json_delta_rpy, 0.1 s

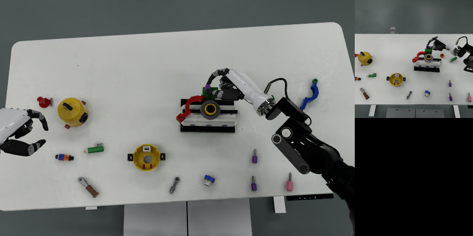R 500 -57 152, 3 98 -18, 100 -3 3, 13, tips -41 131 186, -46 166 204, -49 122 151, -69 128 142, -89 134 133. L 349 346 220, -1 -65 -76, 99 -12 9, 21, tips 37 100 198, 41 157 210, 44 111 155, 65 115 148, 87 119 142. Camera 158 27 959, 30 0 -95, 0 -100 0

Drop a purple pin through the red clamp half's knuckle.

{"right": {"position": {"x": -0.2, "y": 0.3, "z": -1.8}, "grip": 0.00}, "left": {"grip": 0.24}}
